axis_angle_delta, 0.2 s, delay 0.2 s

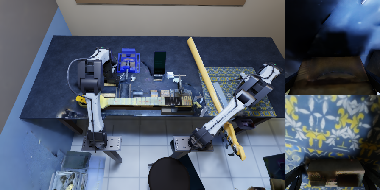R 313 -626 17, -1 1 -100, 23 -97 -2, 88. L 353 238 34, -27 0 -96, 0 -100 0, 86. Camera -178 38 873, 49 -1 -87, 0 -100 1

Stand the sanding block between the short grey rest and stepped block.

right position: 0.2 -0.2 0.6; rotation: -0.84 -0.34 0.41 1.1; gripper: 4.4
left position: 0.2 -0.2 0.6; rotation: 0.08 -0.98 0.17 0.3; gripper: 9.8
